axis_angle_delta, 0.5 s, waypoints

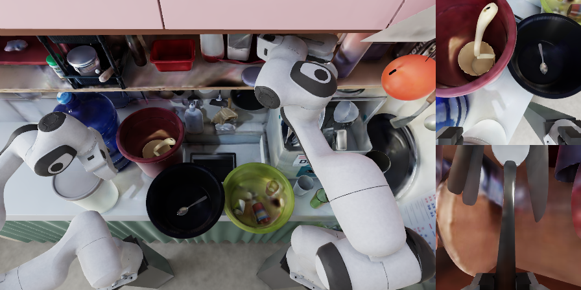R 514 -252 794, 89 -44 6, 45 89 -6, 16. L 288 377 406, 10 -18 -98, -86 -50 0, 78. Camera -135 -12 1233, 51 0 -86, 0 -100 0

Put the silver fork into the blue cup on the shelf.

right position: -1.0 -0.3 -2.1; rotation: 0.79 0.18 -0.59 0.8; gripper: 1.1
left position: 0.0 0.0 0.0; gripper: 7.8
